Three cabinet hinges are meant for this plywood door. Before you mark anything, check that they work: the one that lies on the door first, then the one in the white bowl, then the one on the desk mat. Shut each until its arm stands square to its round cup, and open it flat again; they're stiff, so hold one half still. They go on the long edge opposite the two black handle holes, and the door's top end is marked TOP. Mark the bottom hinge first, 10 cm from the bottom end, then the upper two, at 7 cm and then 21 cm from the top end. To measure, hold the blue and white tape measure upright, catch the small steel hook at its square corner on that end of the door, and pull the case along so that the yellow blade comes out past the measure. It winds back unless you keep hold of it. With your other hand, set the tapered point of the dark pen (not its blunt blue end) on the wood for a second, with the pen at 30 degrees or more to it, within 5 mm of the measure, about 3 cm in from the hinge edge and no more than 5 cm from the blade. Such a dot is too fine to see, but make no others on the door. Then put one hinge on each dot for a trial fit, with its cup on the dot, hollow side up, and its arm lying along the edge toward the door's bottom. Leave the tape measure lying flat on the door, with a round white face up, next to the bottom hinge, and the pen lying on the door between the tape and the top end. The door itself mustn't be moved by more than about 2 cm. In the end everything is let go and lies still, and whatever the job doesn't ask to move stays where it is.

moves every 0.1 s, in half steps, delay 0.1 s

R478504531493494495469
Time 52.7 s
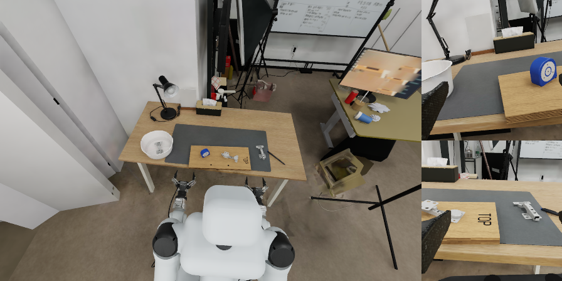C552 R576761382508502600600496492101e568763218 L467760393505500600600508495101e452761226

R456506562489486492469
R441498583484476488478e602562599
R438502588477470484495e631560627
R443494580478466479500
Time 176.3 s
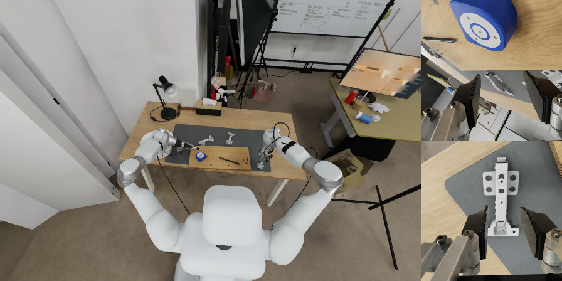C552 R600774417510599512417501556033e628672331 L485774447578561513449550570037e407696352

L512494562528516537500e559450542
L504500564528516540500
L508498562527516538500
L508498562528514540500
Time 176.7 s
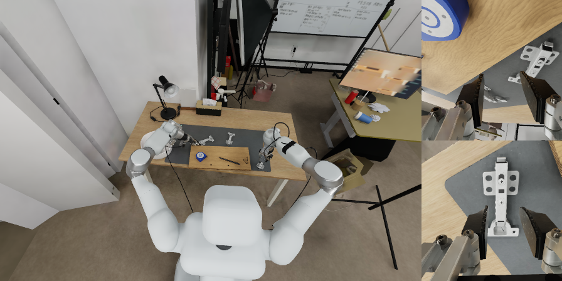C552 R600774417510599512417501556033e628672331 L487775459561577518449521583036e419689360

L511496561530516538500
L510498551524514532500
L508498547521512529500
L501496530513506516500
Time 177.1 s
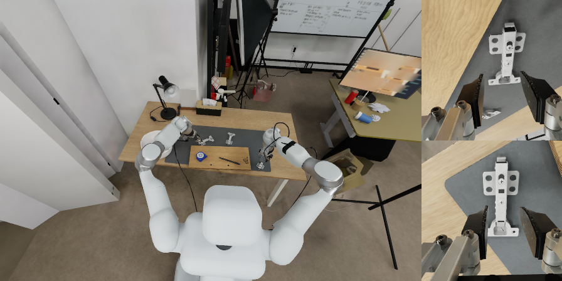C552 R600774417510599512417501556033e628672331 L489776469542587527457493590036e428685364

L501492513505502503500
L494494505
L497494505
L497494505
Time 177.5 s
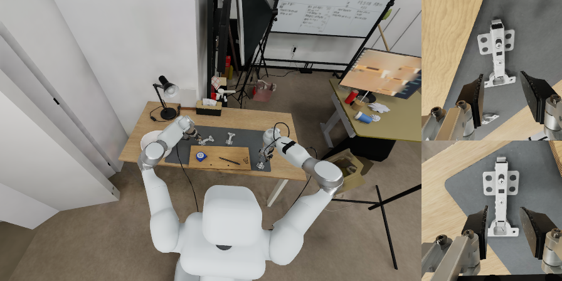C552 R600774417510599512417501556033e628672331 L490776470541587528458491590036e431684365

L497494505
L498496503
L499496502
hold
hold
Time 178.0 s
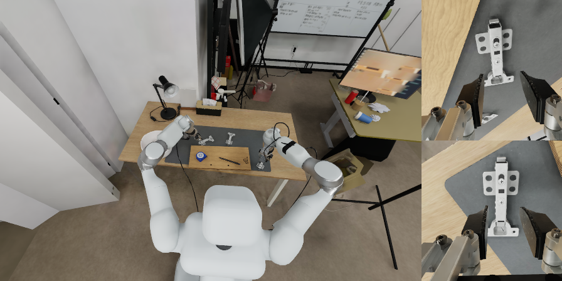C552 R600774417510599512417501556033e628673331 L490775471541587528458491590036e431684365

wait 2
R502526501 L507526505
R504554505 L515550510
R507572500 L520570509
R507572500497500500500 L521568512
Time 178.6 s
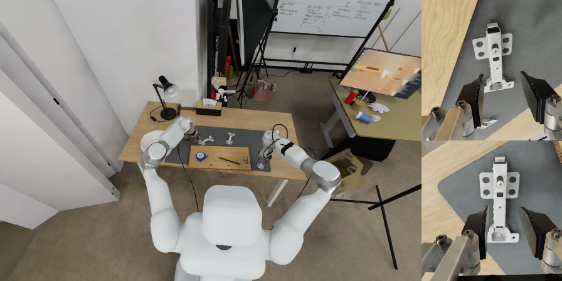C552 R600783418510599513417501556033e628675333 L491783472541587528458490590036e434688366

R504554501 L515548510
R504538501 L510532507
R502518501500500500467 L507514505500500500465
R503510500500500500467 L506508502500500500465
